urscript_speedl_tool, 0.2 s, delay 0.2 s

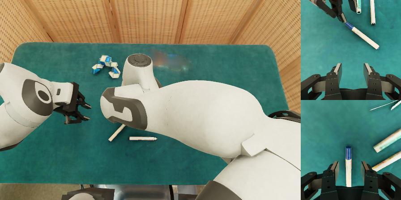R -82 779 242, -17 96 -20, 76 0 -65, 38. L -245 712 230, 40 91 -1, -1 0 -100, 38. Camera 858, 1 93 37, 100 -1 0

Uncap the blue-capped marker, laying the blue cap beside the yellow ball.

speedl(in_tool([0.001, -0.003, 0.010, 0.00, 0.00, 0.00]), a=5) # right
rq_move(140) # right
speedl(in_tool([-0.004, -0.003, 0.001, 0.00, 0.00, 0.00]), a=5) # left
rq_move(142) # left
